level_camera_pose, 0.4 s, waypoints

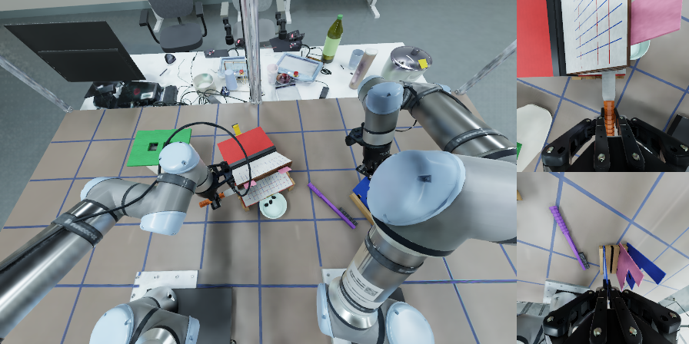R 383 611 250, 27 89 -37, 88 -7 47, 3. L -185 637 192, 2 100 1, 43 0 -90, 21. Camera 810, -4 91 42, 100 5 0
R596653312527589463588493547003 L454659298502600501543500410021

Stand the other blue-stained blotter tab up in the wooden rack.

R596654312527589463588492546000 L454659298502600501543500410000
